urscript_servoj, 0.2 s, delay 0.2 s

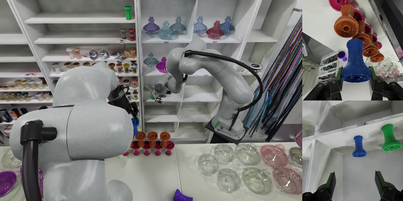R joints 41 48 -35 -120 -74 157 -29, 587 -522 168, 37 -64 -67, 88 47 3, 79. L joints 16 -2 -56 -122 -27 98 -41, 266 109 478, -52 -11 -84, 20 -98 1, 54. Camera -206 473 1136, 53 -55 -65, -72 -69 0
servoj([0.7122, 0.8355, -0.6123, -2.0885, -1.2870, 2.7417, -0.5024]) # right
rq_move(24) # right
servoj([0.2854, -0.0381, -0.9778, -2.1271, -0.4766, 1.7036, -0.7100]) # left
rq_move(98) # left

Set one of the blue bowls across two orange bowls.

servoj([0.5287, 1.0294, -0.5007, -1.8197, -1.0842, 2.6511, -0.6546]) # right
rq_move(23) # right
rq_move(214) # left
